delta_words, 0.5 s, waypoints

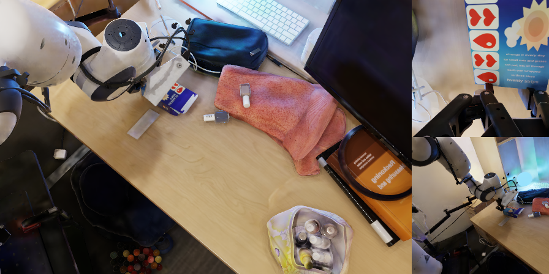R -165 899 605, -1 94 33, -63 25 -74, 36. Camera 923, 0 90 43, 100 0 0

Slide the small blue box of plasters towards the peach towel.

R right 50 near 10 cw 27 open 1
